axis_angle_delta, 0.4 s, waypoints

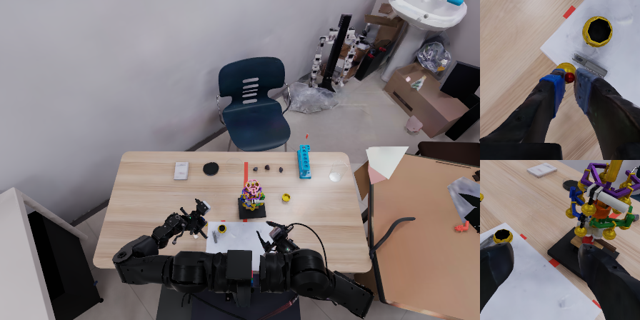R 215 -56 189, 72 65 -22, 68 -72 9, 45. L 255 181 126, 34 -38 -86, -72 -69 2, 7. Camera -139 9 1249, 53 2 -85, 1 -100 -2

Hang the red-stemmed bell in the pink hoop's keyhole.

right position: 1.3 1.0 -0.1; rotation: 0.58 0.22 -0.79 1.2; gripper: 4.4
left position: 0.4 -14.2 6.1; rotation: -0.12 -0.08 -0.99 22.4; gripper: 0.0
